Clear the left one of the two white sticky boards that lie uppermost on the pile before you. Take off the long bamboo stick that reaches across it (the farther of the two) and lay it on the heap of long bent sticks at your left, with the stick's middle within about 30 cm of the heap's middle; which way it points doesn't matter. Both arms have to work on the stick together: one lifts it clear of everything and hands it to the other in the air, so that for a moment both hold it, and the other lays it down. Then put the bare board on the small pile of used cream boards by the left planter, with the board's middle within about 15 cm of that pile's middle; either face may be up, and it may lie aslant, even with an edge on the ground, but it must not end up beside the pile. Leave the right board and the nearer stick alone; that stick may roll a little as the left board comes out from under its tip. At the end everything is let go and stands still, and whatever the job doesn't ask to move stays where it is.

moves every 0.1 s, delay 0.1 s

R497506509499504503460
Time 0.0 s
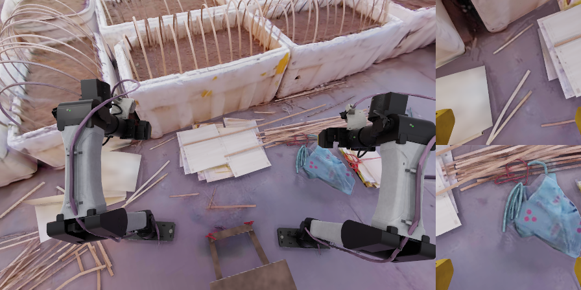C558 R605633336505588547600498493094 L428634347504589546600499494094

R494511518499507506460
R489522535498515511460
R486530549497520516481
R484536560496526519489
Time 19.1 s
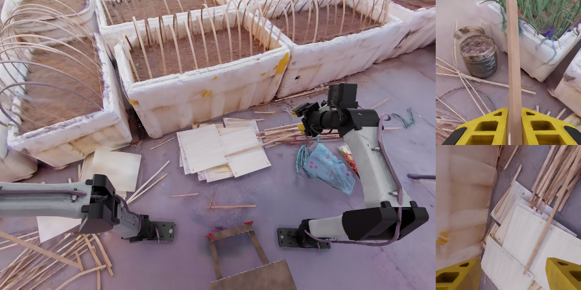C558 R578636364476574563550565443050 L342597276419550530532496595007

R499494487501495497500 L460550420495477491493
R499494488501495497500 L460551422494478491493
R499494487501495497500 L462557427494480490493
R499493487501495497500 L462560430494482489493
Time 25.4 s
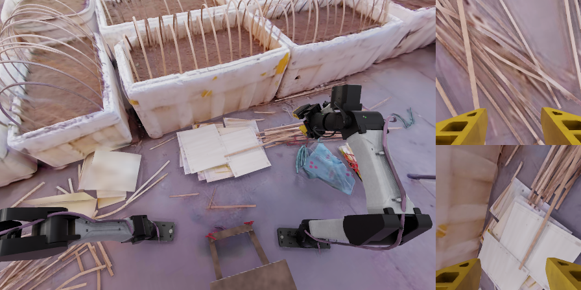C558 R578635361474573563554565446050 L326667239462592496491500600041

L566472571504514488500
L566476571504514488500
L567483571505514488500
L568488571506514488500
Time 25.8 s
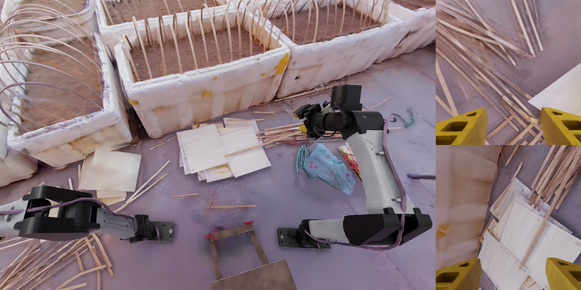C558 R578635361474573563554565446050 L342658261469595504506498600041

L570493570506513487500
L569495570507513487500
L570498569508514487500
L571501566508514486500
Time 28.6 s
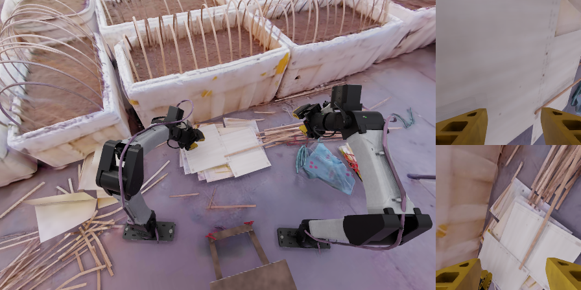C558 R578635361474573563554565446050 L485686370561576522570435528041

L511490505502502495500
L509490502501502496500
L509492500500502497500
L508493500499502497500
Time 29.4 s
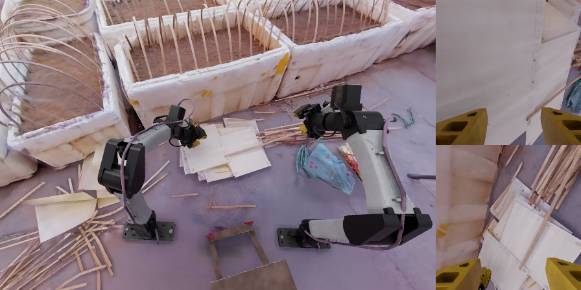C558 R578635361474573563554565446050 L487685372563574524569432526041

L507494498499502497500
L507495498499502497500
L507495498499502498500
L506495498
L506495498
L506496498
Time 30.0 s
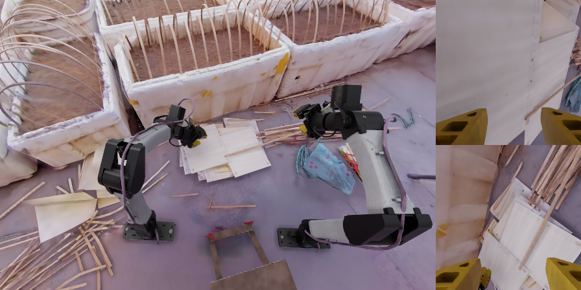C558 R578635361474573563554565446050 L487684372564573524568432525041

L506497498
L505497498
L505497498
L505497498
L505497497
L505497497
L505497497
L505497497
L505497497
L505498497
L503499498
L501500498
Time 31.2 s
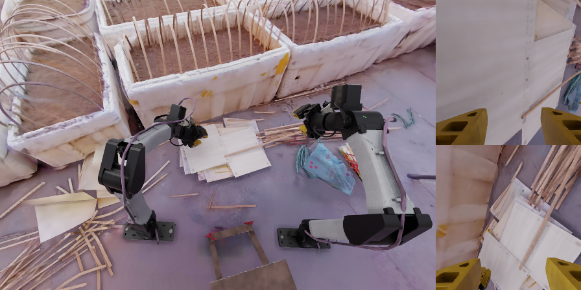C558 R578635361474573563554565446050 L488683372565572524568431524041

hold
hold
L500510499
L500520499
L500530499
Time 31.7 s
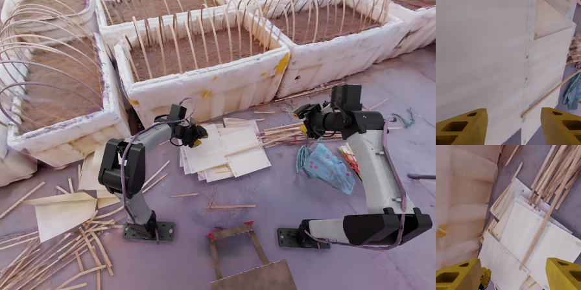C558 R578635361474573563554565446050 L488684372565572523568431525041

L499537498
L499536498
L500531499
L500519501
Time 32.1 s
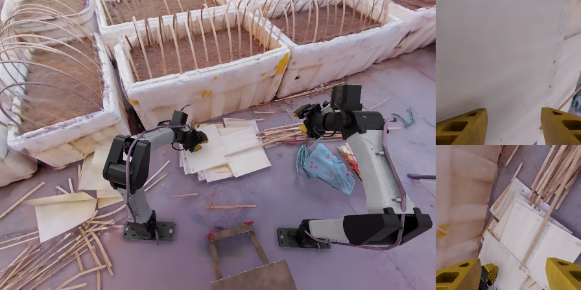C558 R578635361474573563554565446050 L489693371565573522568431526041

L498518498
L488519493498499502500
L479518489497498503500
L471518485497498503500
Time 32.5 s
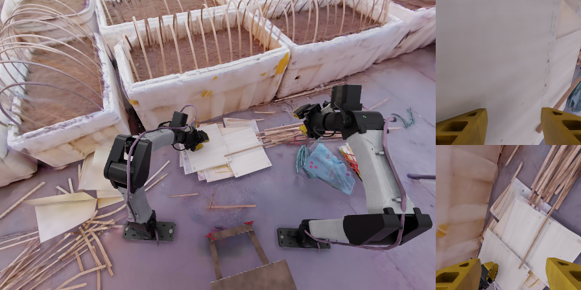C558 R578635361474573563554565446050 L490693373568569524566428522041

L465519482496499504500
L460519479495498506500
L459519479495499507500
L459520477495499507500
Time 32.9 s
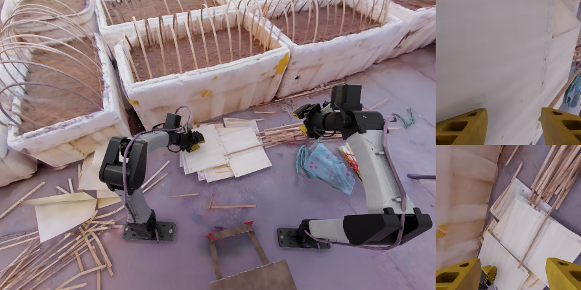C558 R578635361474573563554565446050 L484692371571566525563425521041

L460520476495499507500
L460519476495499507500
L461519475494499508500
L462519475494499508500
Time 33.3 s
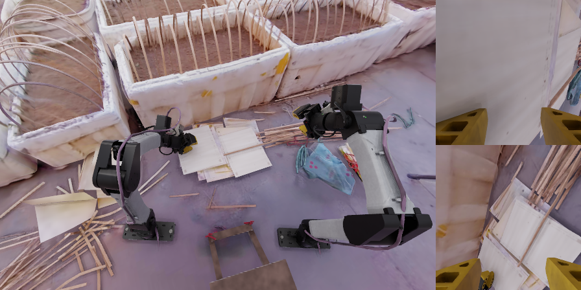C558 R578635361474573563554565446050 L475692369571566526563425521041

L464519475494500507500
L472519478494500507500
L481518480494500507500
L487505482495500507500
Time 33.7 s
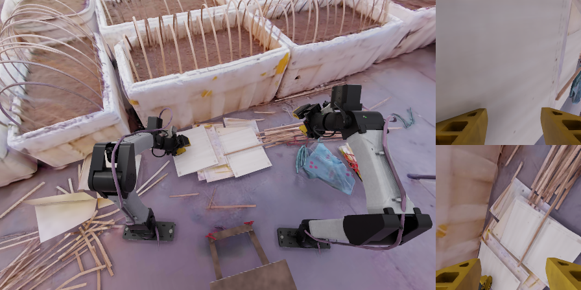C558 R578635361474573563554565446050 L468692367570566525563425521041

L488493483494499507500
L479480473495499505500
L472467467498499503500
L459469453501499501500
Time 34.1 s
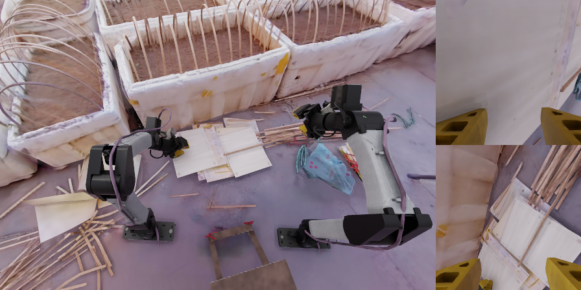C558 R578635361474573563554565446050 L465690362568570522565428525041

L454478440502500498500
L455496427499502496500
L459506422498504494500
L476512432500506492500
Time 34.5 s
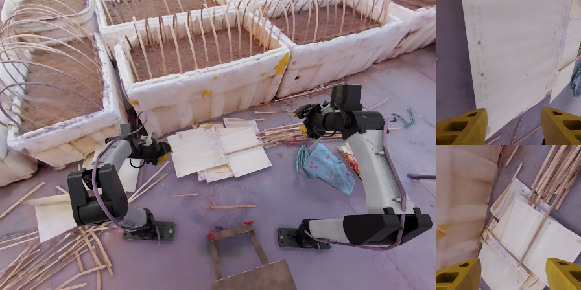C558 R578635361474573563554565446050 L449683348567569529564427526041

L490515443502507490500
L510516464504508491500
L520515482505507491500
L518510493504504493500
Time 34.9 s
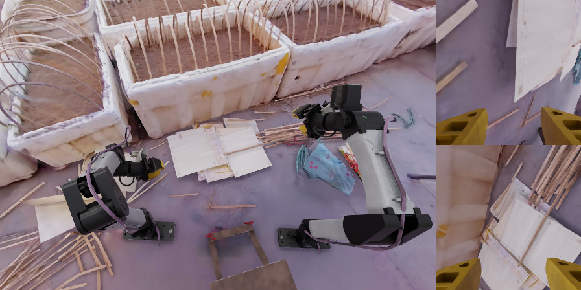C558 R578635361474573563554565446050 L444688334572564527559423525041

L511505497503502495500
L506501498502500497500
L505500496
L505501494
